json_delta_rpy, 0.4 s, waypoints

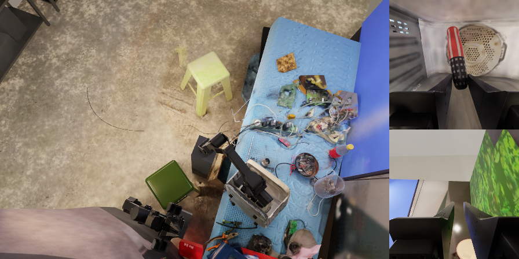R 46 -229 521, 69 0 73, 1 -100 -1, 15. L 313 55 142, 15 -12 -98, 91 -37 18, 21. Camera 72 -128 1578, -11 27 -96, 92 38 0

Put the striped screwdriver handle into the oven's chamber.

{"right": {"rotation": {"roll": 0.0, "pitch": 0.1, "yaw": 0.0}}, "left": {"position": {"x": 4.7, "y": -2.6, "z": -27.0}, "rotation": {"roll": 1.0, "pitch": 2.1, "yaw": 0.0}, "grip": 0.00}}
